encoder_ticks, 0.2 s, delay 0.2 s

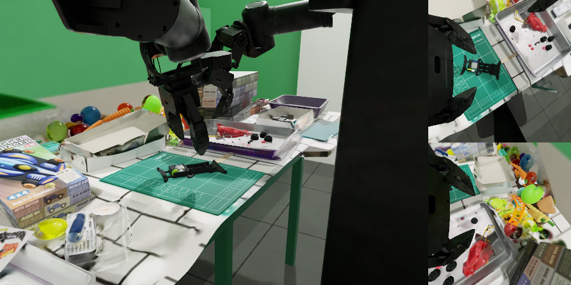R joints -16 -30 39 -90 -97 45 -46, 372 -84 66, 21 32 -93, -7 -94 -34, 95. L joints 16 26 -41 -116 -66 33 -68, 191 71 50, 4 -24 -97, -98 17 -8, 95. Camera -387 486 307, 73 -61 -30, -64 -77 0
1863,1708,2488,1027,941,2556,1528,95,2230,2343,1580,730,1299,2423,1271,95

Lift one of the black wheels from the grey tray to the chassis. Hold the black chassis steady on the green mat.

1838,1695,2522,1065,838,2541,1444,95,2230,2343,1580,730,1299,2423,1271,95
